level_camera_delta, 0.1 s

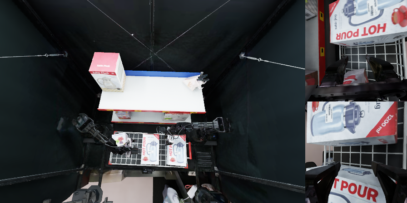R 127 1108 127, -41 81 -42, 2 47 88, 55. L -129 1133 99, 54 80 25, -3 32 -95, 55. Camera 1286, 2 91 41, 100 -2 0

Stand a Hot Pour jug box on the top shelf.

R500503498498500498500 L499503496502499503500
